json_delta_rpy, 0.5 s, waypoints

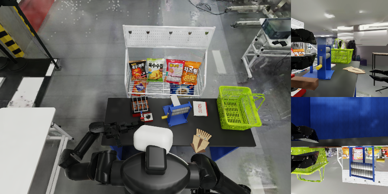R 168 -350 1, 99 -12 -1, 1 -1 100, 27. L 353 71 198, 26 -97 0, 0 0 -100, 24. Camera -124 31 1322, 53 2 -85, 3 -100 -1

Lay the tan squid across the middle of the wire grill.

{"right": {"position": {"x": 15.6, "y": -2.6, "z": 1.1}, "rotation": {"roll": -0.2, "pitch": -0.3, "yaw": 0.0}, "grip": 0.27}, "left": {"position": {"x": 0.0, "y": 0.1, "z": -0.1}, "rotation": {"roll": 0.0, "pitch": 0.0, "yaw": -0.1}}}
